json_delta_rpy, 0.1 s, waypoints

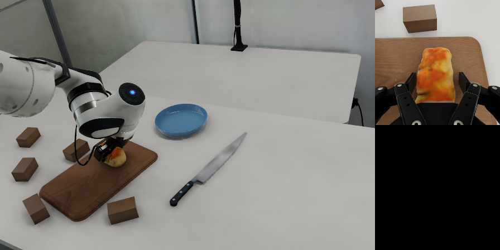R 584 139 46, 10 57 -81, 99 -16 1, 76. Camera -18 -619 738, 67 49 -56, 51 -85 -12

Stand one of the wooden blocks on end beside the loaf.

{"arm": {"position": {"x": -28.4, "y": -16.7, "z": 72.9}, "rotation": {"roll": -0.3, "pitch": 0.3, "yaw": -0.1}, "grip": 0.87}}
